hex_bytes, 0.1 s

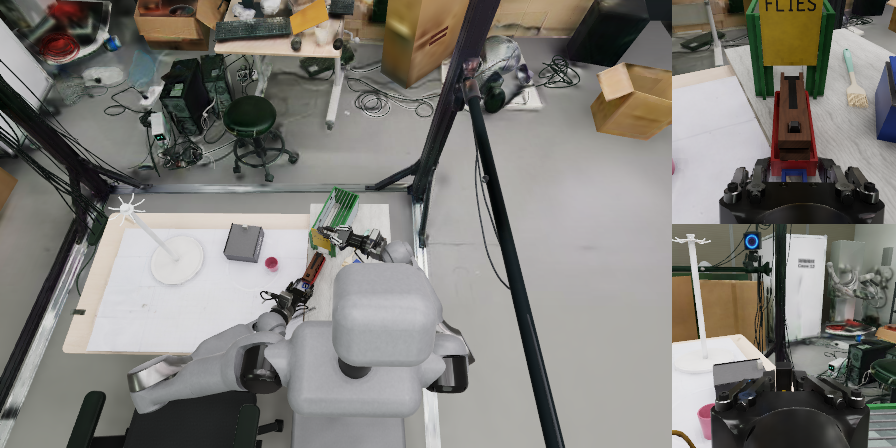R -72 1154 588, -90 18 41, 41 0 91, 17. L -125 1345 461, 33 59 73, 91 0 -41, 48. Camera 1365, -1 88 47, 100 1 0

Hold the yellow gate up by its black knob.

8168007FC800800800F1C800800800800800800961
